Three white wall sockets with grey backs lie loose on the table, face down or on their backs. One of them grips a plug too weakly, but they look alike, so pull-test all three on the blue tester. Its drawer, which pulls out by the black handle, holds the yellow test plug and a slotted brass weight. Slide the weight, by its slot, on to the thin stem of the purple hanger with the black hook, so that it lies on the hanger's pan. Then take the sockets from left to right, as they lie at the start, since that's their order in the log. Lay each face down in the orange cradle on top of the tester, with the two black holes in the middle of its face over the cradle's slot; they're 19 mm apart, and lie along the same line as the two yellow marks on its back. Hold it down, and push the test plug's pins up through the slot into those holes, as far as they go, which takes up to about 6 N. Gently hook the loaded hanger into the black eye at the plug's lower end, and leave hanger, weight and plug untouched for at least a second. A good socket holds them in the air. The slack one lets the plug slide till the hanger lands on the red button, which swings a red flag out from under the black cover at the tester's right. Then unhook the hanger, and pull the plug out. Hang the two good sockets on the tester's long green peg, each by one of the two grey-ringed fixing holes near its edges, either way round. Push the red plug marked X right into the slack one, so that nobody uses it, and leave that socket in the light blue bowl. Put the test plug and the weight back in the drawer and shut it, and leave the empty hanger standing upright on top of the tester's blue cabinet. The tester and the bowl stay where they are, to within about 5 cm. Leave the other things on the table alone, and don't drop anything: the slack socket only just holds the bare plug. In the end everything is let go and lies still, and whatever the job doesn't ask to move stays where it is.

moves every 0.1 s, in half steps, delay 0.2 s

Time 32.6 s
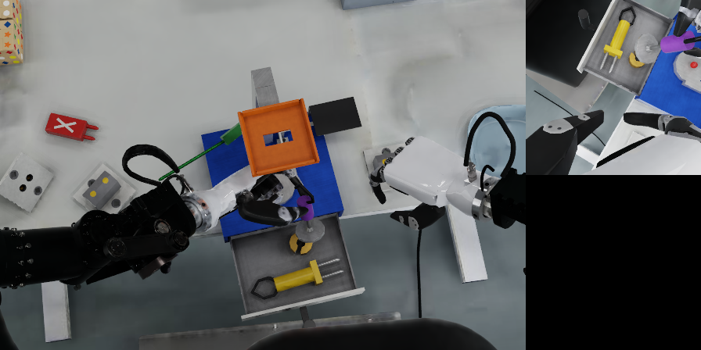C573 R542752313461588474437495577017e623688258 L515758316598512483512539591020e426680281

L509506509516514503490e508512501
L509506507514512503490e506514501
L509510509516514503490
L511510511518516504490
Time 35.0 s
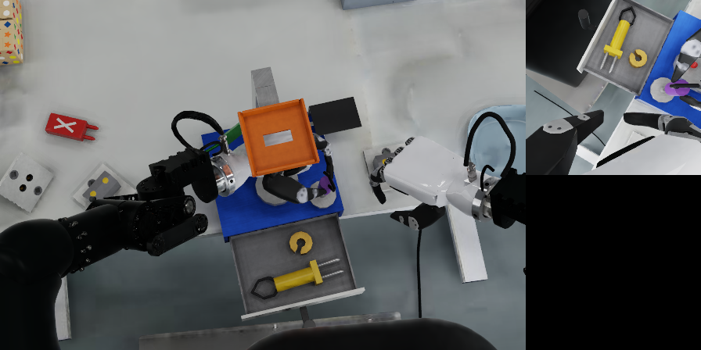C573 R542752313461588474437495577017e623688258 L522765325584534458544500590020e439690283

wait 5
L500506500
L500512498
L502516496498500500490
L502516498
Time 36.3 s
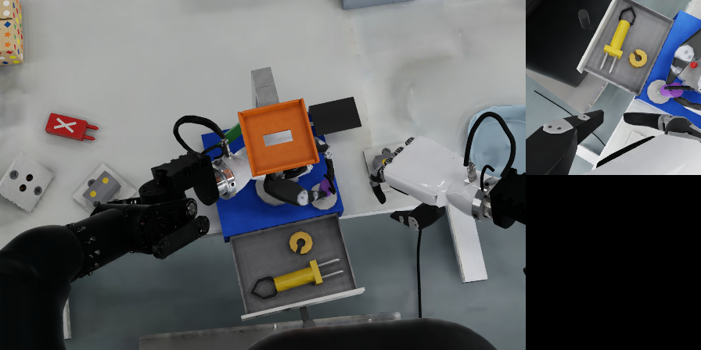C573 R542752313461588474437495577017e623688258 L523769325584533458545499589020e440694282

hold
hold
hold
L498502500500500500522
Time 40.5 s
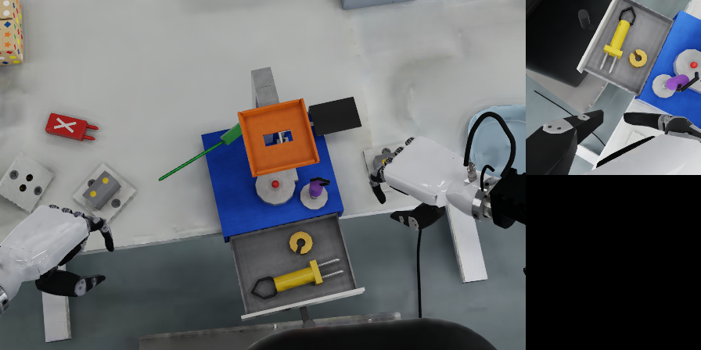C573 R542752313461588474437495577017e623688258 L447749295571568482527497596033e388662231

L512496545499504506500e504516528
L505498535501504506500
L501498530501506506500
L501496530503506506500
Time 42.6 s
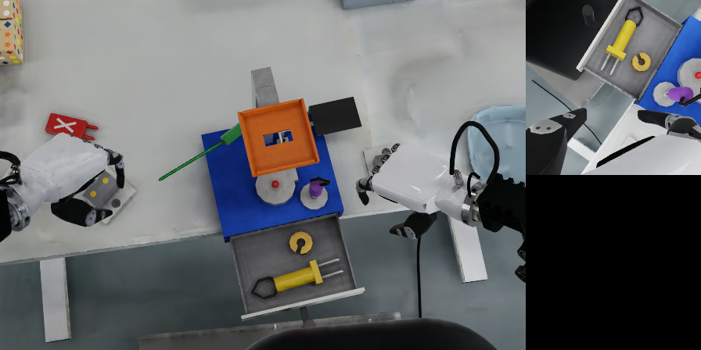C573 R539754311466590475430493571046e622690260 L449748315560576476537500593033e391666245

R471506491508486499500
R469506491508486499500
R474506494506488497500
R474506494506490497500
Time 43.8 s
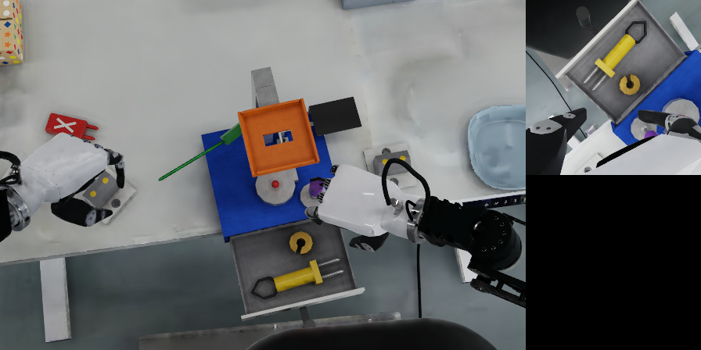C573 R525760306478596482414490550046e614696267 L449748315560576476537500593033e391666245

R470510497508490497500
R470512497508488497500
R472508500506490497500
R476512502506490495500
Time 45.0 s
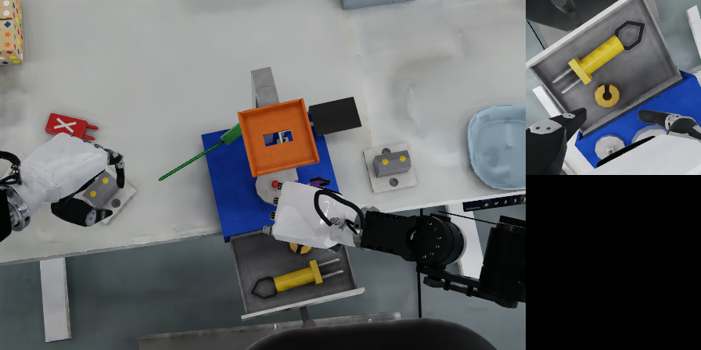C573 R512770306491599492405494529046e601698278 L449748315560576476537500593033e391666245

R496504518506494499500
R497508512504496498500
R497508506502496498500
R497508506502496498500e487486513
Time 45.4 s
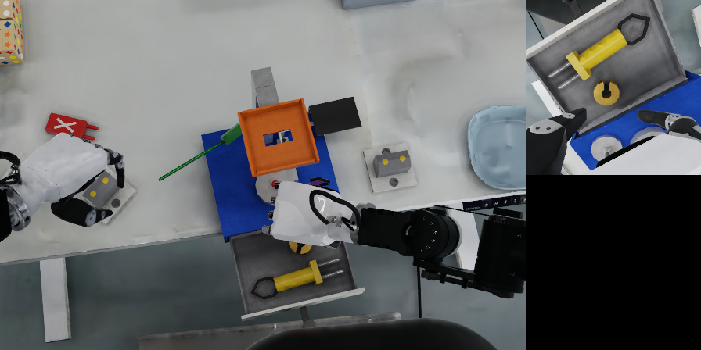C573 R512772308493600493404495526046e599696280 L449748315560576476537500593033e391666245

R497506506504496498500e487482515
R495500514506496499500
R497504510
R499506506502496498500
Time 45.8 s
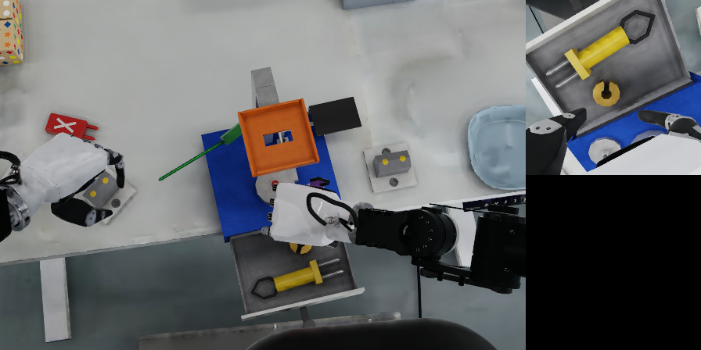C573 R512774309495600495403496524046e597695282 L449748315560576476537500593033e391666245

R500508504
R499506506502496498500e485486513
R497508506e483484515
R495500514504496498500
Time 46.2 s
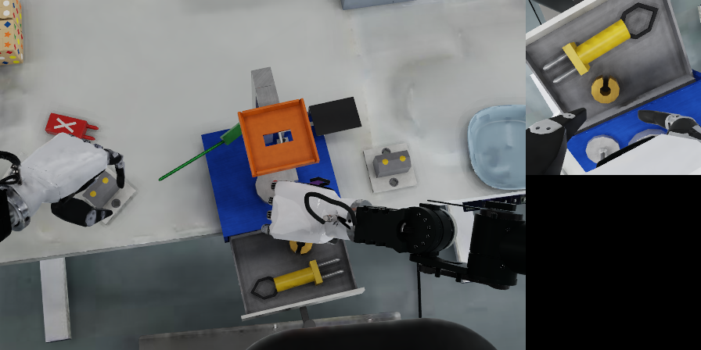C573 R513776309496600495402497522047e596695283 L449748315560576476537500593033e391666245

R497504510
R497504506
hold
hold
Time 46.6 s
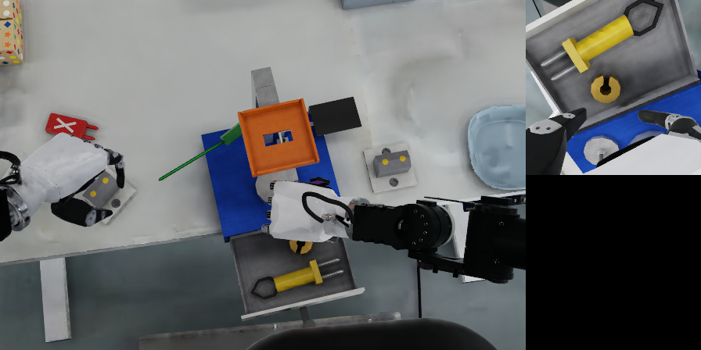C573 R512777311497600496402498520047e594693284 L449748315560576476537500593033e391666245

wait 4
R502510496504496498500
R507520491504492496500
R507526487504492498500
R507528487504494498500
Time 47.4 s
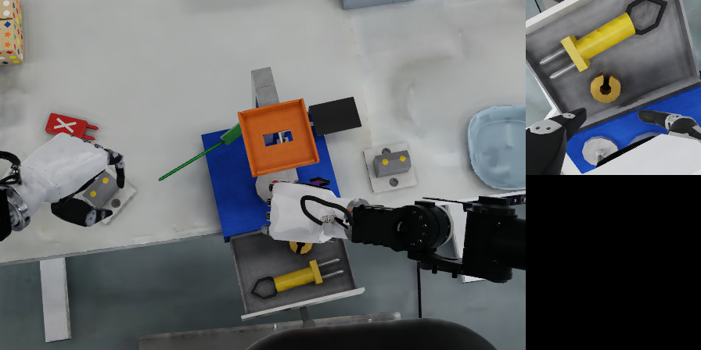C573 R513778310498600498402499517047e593694285 L449748315560576476537500593033e391666245

R505524488502496498500e485494509
R503524494e479492512
R495518508502498500500
R499520506
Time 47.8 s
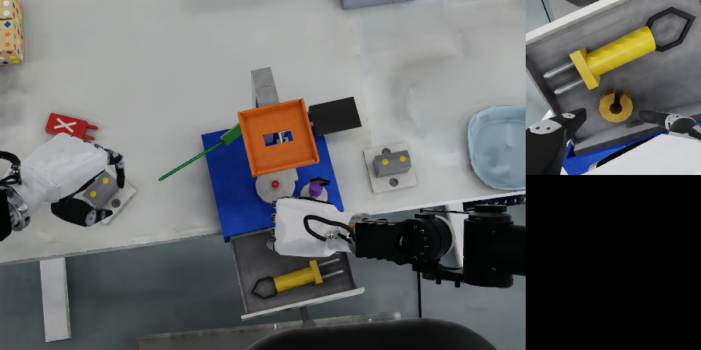C573 R515784307500600499401500513047e591695285 L449748315560576476537500593033e391666245

R500526502
R502530502
R500526498e477504506
R500514496e483496507
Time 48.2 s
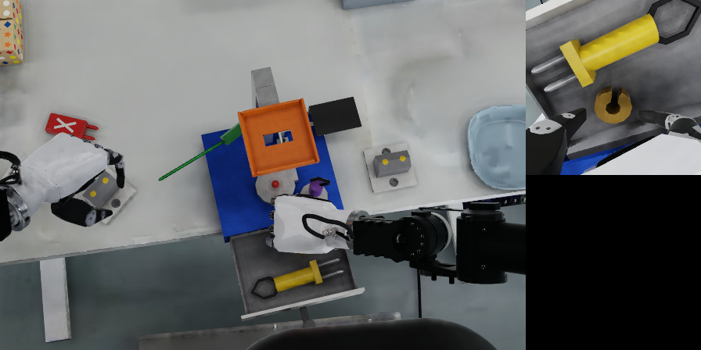C573 R514789310500600500401500512047e588696286 L449748315560576476537500593033e391666245

R492496505
R498498502502500500468
R498498502502500500468
R500498502500500500485
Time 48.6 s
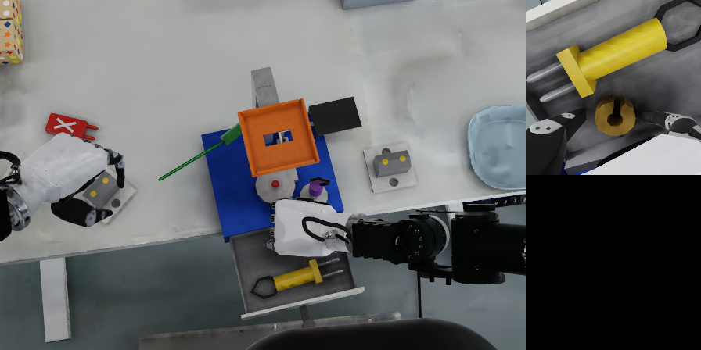C573 R514791309500600500401500512041e586696286 L449748315560576476537500593033e391666245

R500500502500500500487
R500500502500500500487
R498500500500500500487
R500488500
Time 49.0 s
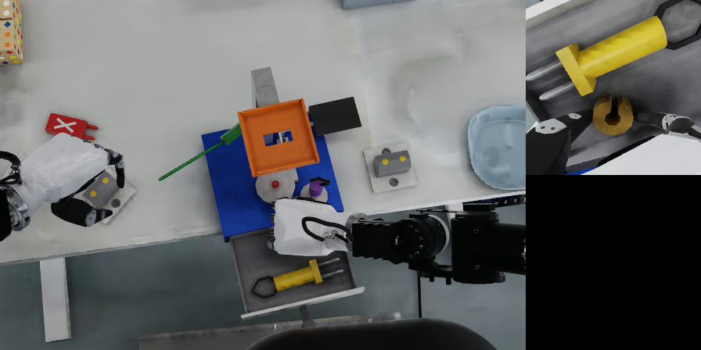C573 R514791309500600500401500512035e586696286 L449748315560576476537500593033e391666245

R500476500
R500468504
R502468504
R502470504
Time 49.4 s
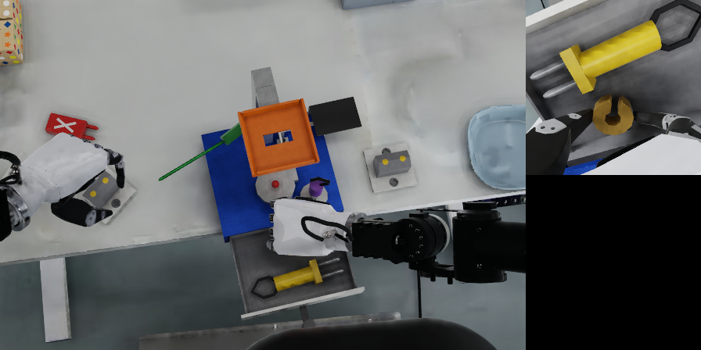C573 R514787309500600500401500512035e587693287 L449748315560576476537500593033e391666245

R506476495502502498490e505470506
R511478487502504498490e507470507
R512478483502504498490
R514480483502506496490
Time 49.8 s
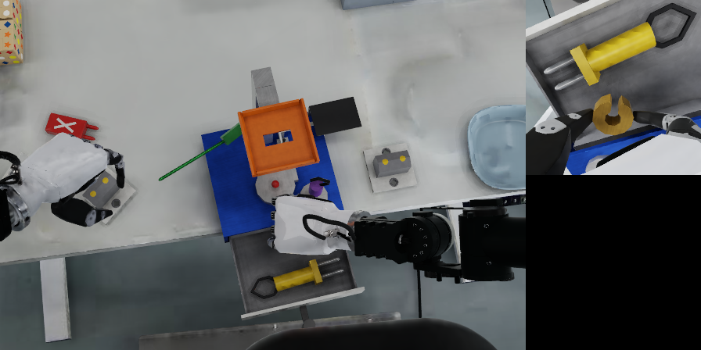C573 R515782307501600501401501513035e589689288 L449748315560576476537500593033e391666245

R514482479502506496490
R512484483502504496490
R513490487502504496490
R515492491502506498490
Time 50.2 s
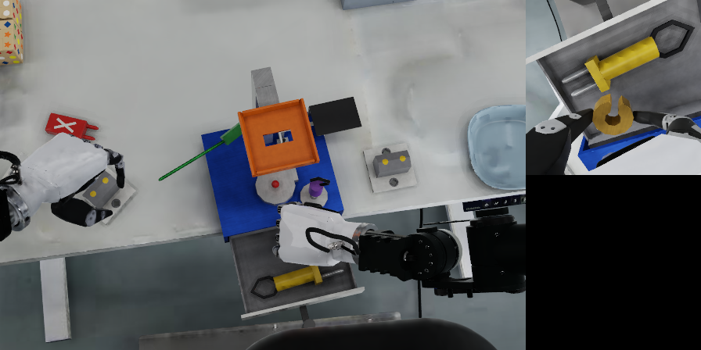C573 R517779304503600502401503517035e591686288 L449748315560576476537500593033e391666245

R515494491500506498490
R515494491500506498490
R513494491
R513496493502504498490e502488502
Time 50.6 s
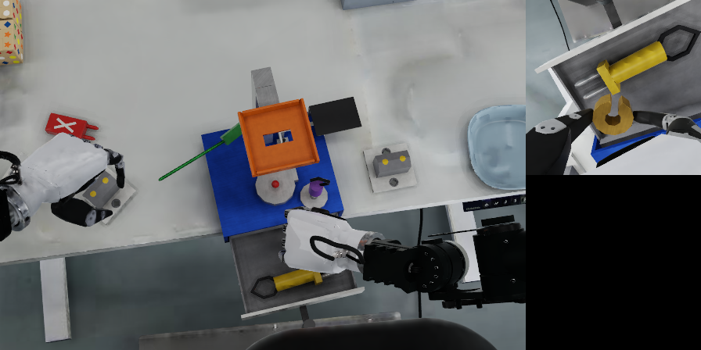C573 R519777302505600503402504520035e593684287 L449748315560576476537500593033e391666245

R512496495e500488502
R506492495500502498490
R506494495500504498490
R508496497
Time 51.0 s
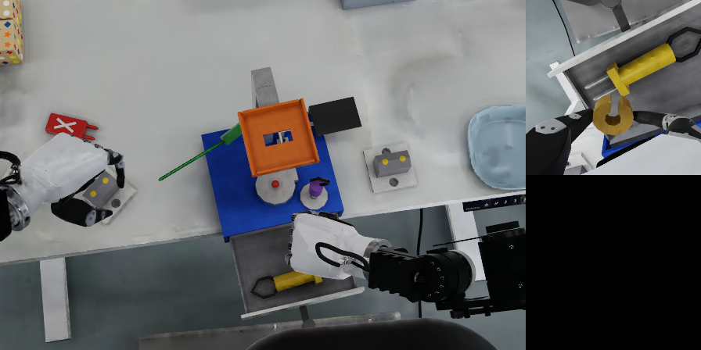C573 R521776300506600504403505523035e594682287 L449748315560576476537500593033e391666245

R508498495500504498490
R510498495
R509498493
R508498495502502498490
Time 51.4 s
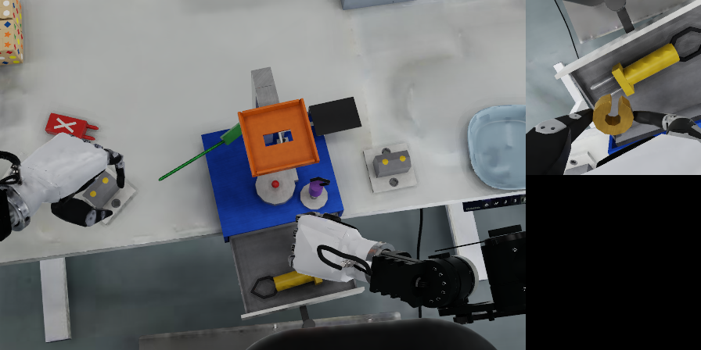C573 R523775299507600504403506525035e595682287 L449748315560576476537500593033e391666245

R508496497502504498490
R508496495
R508498495500504500490
R508498495
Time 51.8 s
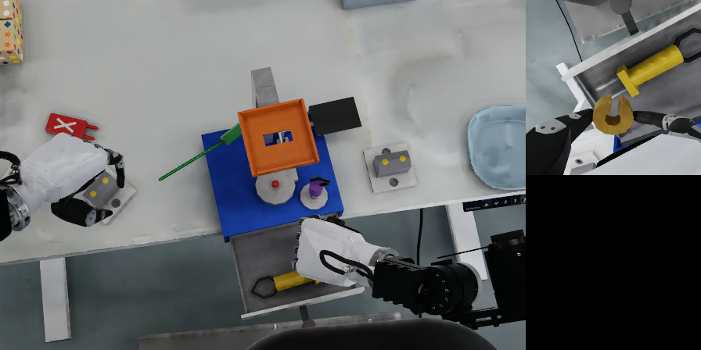C573 R524775298508600505404506527035e596681286 L449748315560576476537500593033e391666245

R506500495
R504502496
R502502498
R502502498
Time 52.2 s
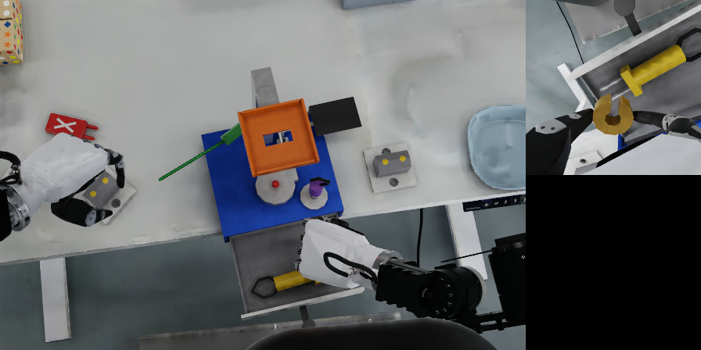C573 R525774297507600505404506528035e597681286 L449748315560576476537500593033e391666245

R502502498
R502502498
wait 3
R513498513500508500490e510500495
R542488548498526500490e538496479
R583474586496546502490e568490460
R620470601498556502490e583484443
R629470590500552502490e577484440
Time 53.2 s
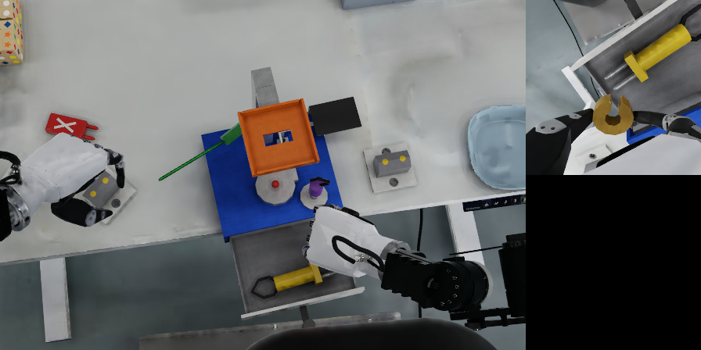C573 R532771306507600502410505543035e603680282 L449748315560576476537500593034e391666245

R598478555498536500490e552486454
R548492522498516500490e522492478
R512498505
hold
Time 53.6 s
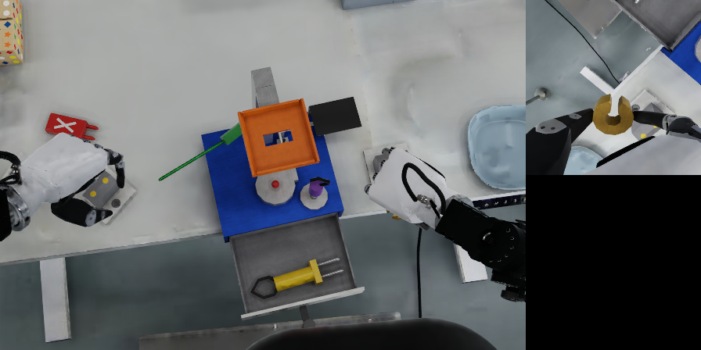C573 R550767318506600499424505565035e614678274 L449748315560576476537500593034e391666245

hold
hold
R499500506e498502502
R500506520502504500490e494506505
R501510538504506498490e487514513
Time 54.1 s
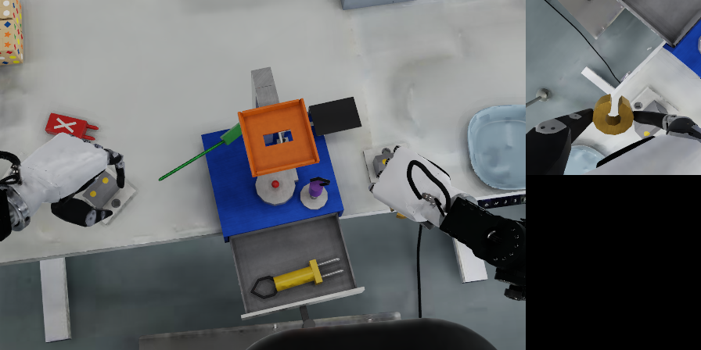C573 R550767318506600499424505565035e614678274 L449748315560576476537500593034e391666245

R499516554506510499490e479522516
R498522566504512498490e472530520
R497526576504514500490e466536523
R497528580504518500490e462538523
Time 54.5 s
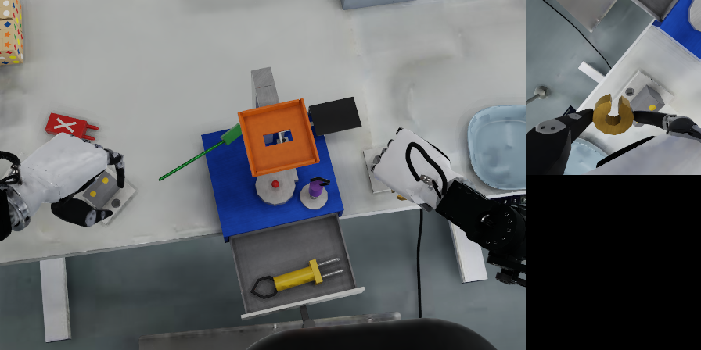C573 R551769329507600502429504570035e610682277 L449748315560576476537500593034e391666245

R497528580504520502490e458542522
R495532576504522502490e454546520
R498534572504524504490e450548518
R498536564501524506490e447548513
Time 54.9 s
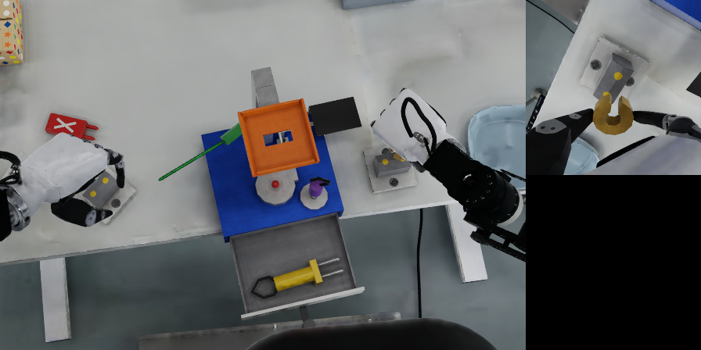C573 R552774347507600505440500580035e602690281 L449748315560576476537500593034e391666245

R501538554499524506490e447546509
R502540542497524506490e447544507
R501540530495524506490e448540503
R502538520495522506490e452536500
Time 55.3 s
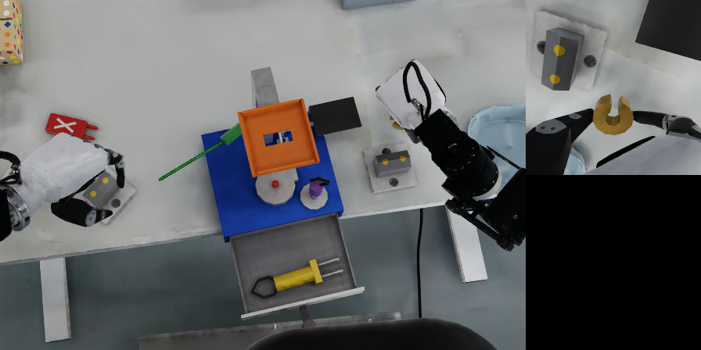C573 R554780358504600504454498589035e594697283 L449748315560576476537500593034e391666245

R503536510496520504490e458532498
R504532504496516504490e464526497
R502526500496512504490e472518498
R500516500498508502490e482510498
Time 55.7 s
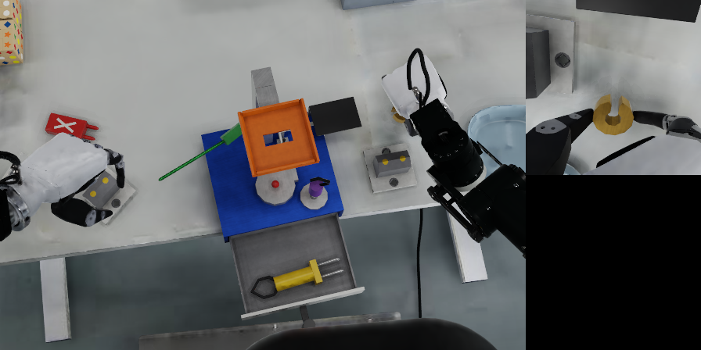C573 R556787362501600502468499595035e586704283 L449748315560576476537500593034e391666245

R496506500e492506499
R496500500
hold
hold
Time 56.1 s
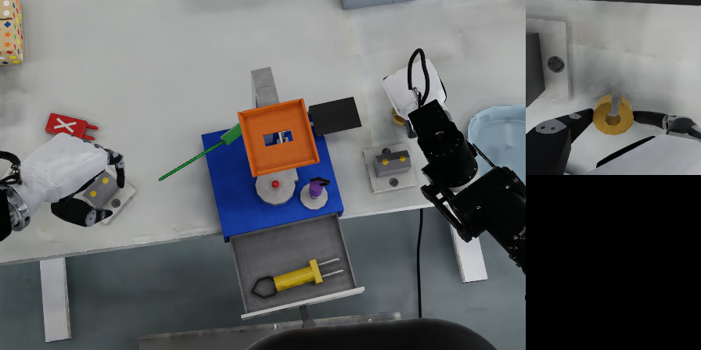C573 R556789362500600500473500596035e583706282 L449748315560576476537500593034e391666245

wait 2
R500504500
R498508500
R496510498
R494510497
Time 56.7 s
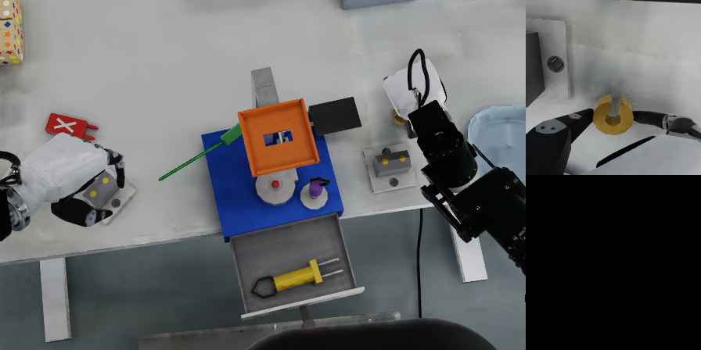C573 R556790362501600500473500596035e582706282 L449748315560576476537500593034e391666245

R496510498
R496510498
R496510498
R496510498
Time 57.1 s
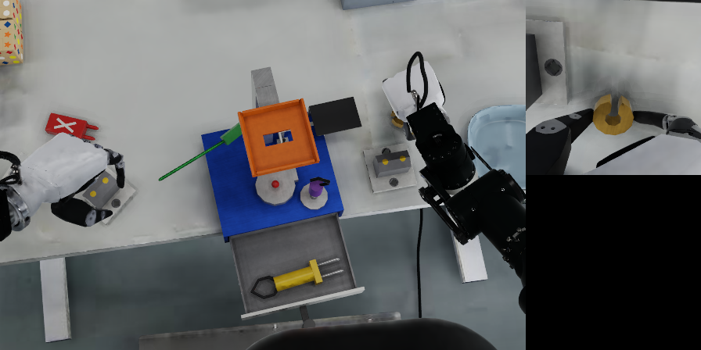C573 R556792362500600500473500596035e581707282 L449748315560576476537500593034e391666245

R496508498
R496506500
hold
hold
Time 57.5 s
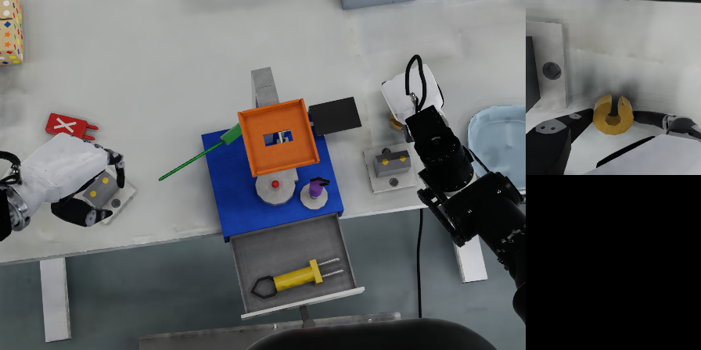C573 R556793362500600500473500596035e579708282 L449748315560576476537500593034e391666245

hold
hold
R498500498500498500522
R498500498500500500522
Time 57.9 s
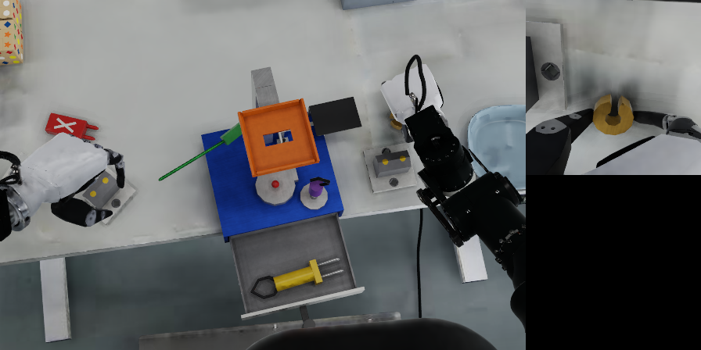C573 R556793362500600500473500596035e579708282 L449748315560576476537500593034e391666245

R500500500500500500513
hold
hold
hold
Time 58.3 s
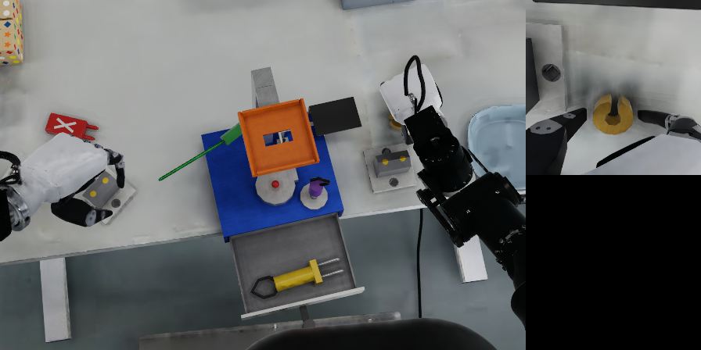C573 R556793362500600500473500596046e579708282 L449748315560576476537500593034e391666245

hold
R506488501
R510478503
R517470508
R517468510
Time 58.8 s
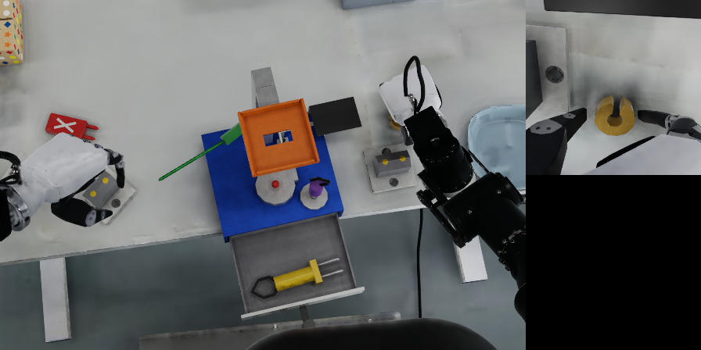C573 R556792361500600500472500596046e581707282 L449748315560576476537500593034e391666245

R513478507
R505480506501512510500
R497478506500520522500
R498484504500522526500
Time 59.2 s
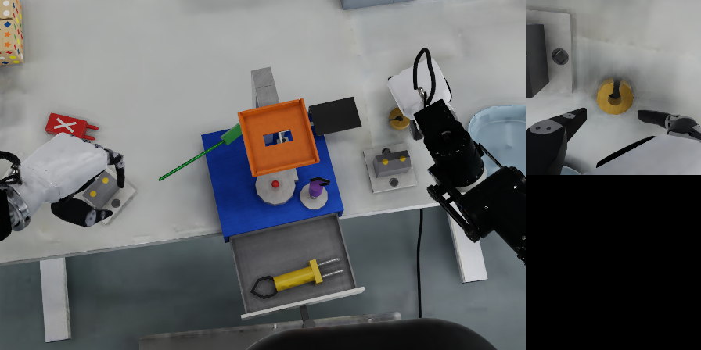C573 R557787363497600501476499597046e586705282 L449748315560576476537500593034e391666245

R498490502500524524500
R496496500500526524500
R494500499502526526500
R496504498502524526500
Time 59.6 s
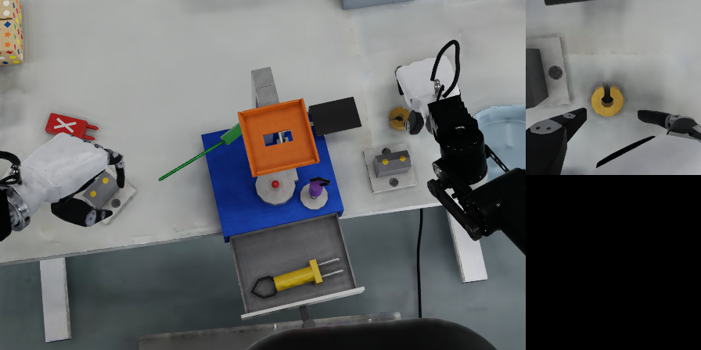C573 R555784363478598503493496600046e588706280 L449748315560576476537500593034e391666245

R498504498502524526500
R500506498502524526500
R498508496500524528500
R496510496500522528500
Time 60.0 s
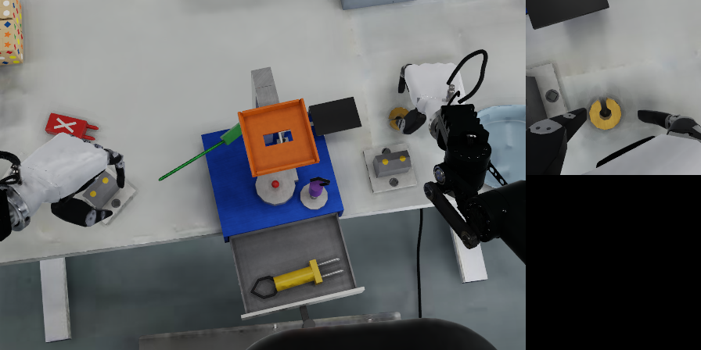C573 R554784364462592509510494599046e589709278 L449748315560576476537500593034e391666245

R496510496502522528500
R496512496502522528500
R497514494500522528500
R496510496501512516500
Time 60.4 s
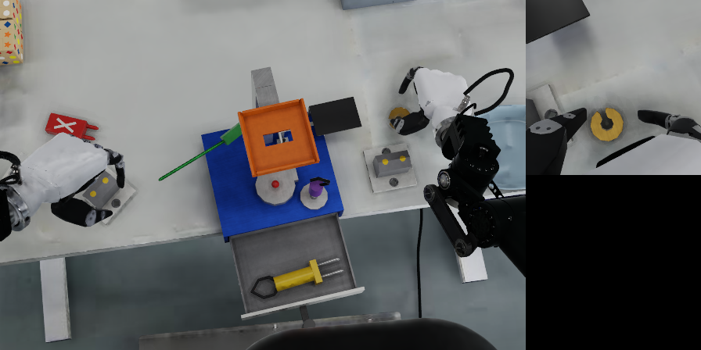C573 R554785364444581519529498596046e590713274 L449748315560576476537500593034e391666245

R498506496
hold
hold
hold
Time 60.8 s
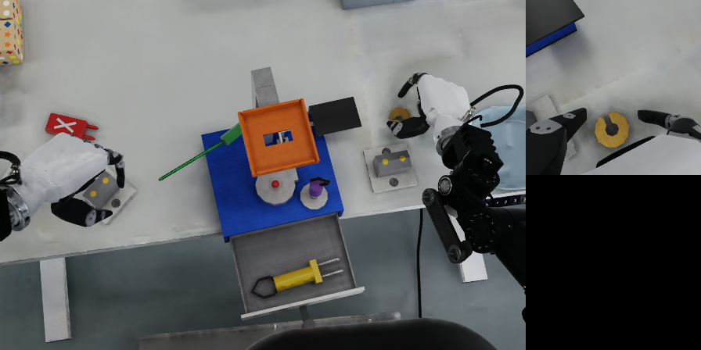C573 R553786363440577522534500594046e589716273 L449748315560576476537500593034e391666245

hold
R506512499
R510522497
R508524495
R506522495
R508526495498498500500
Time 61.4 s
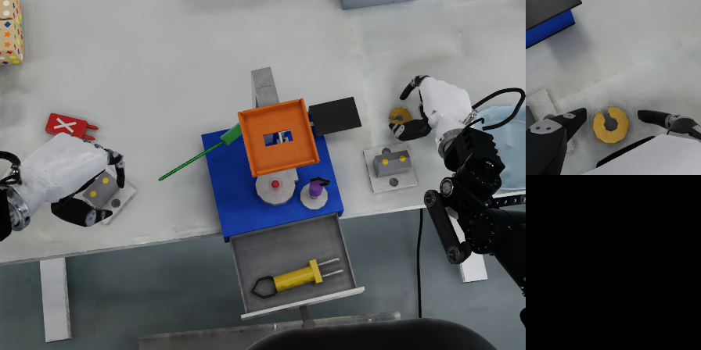C573 R554789363440577523534499594046e588716273 L449748315560576476537500593034e391666245

R508524495
R502512496
hold
R498500502500500500468
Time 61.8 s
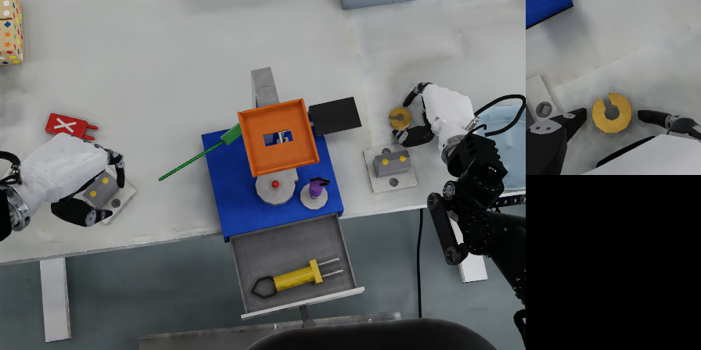C573 R556793362440577522534500594046e586717272 L449748315560576476537500593034e391666245

R498500502500500500468
R498498502502500500486
R498498500500500500487
R500500500500498500487
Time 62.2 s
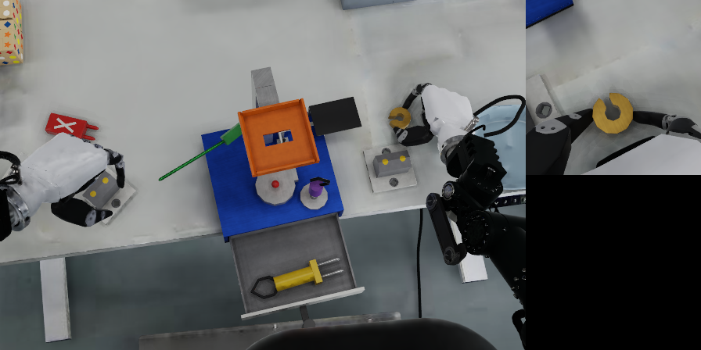C573 R556793362440577522534500594034e585717272 L449748315560576476537500593034e391666245

R504500500500500500487
R500488498500498500490
R494476495
R499472494502496498490
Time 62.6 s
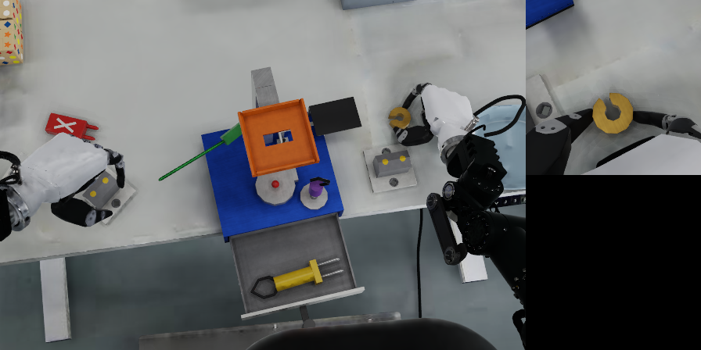C573 R555792362439577521533500594034e587717272 L449748315560576476537500593034e391666245

R499474494502494498490
R499474494
R501474494500496498490
R499476488500494498490
